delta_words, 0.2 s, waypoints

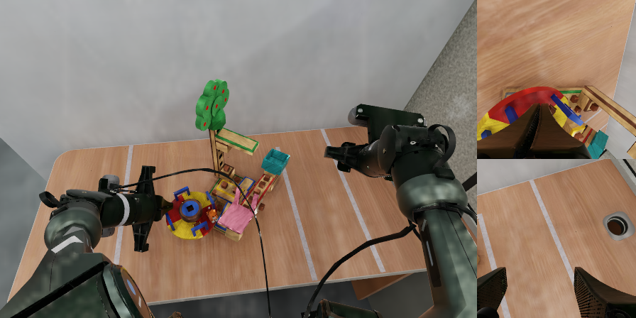R 252 460 330, 13 85 51, 97 0 -25, 59. L -162 556 283, 36 80 47, 6 -53 85, 0. Camera 657, 0 80 60, 100 0 0

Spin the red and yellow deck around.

R right 0 tipaway 0 open 1 L right 3 near 21 tipnear 5 ccw 9 tipright 6
